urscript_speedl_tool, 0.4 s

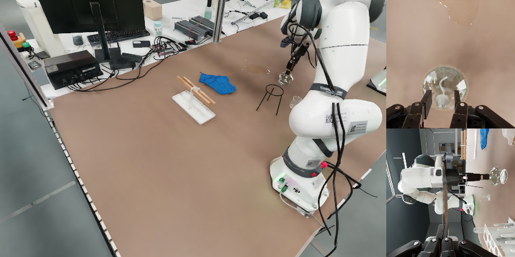R 863 534 1273, -58 0 -81, 0 100 0, 3. L 608 688 1071, 0 100 -1, 63 1 77, 35. Camera 774, 5 76 65, 100 -7 0

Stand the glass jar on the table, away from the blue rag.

speedl(in_tool([0.000, 0.000, 0.000, 0.00, 0.00, 0.00]), a=5) # right
rq_move(254) # right
speedl(in_tool([0.000, -0.001, 0.008, 0.00, -0.02, 0.00]), a=5) # left
rq_move(81) # left
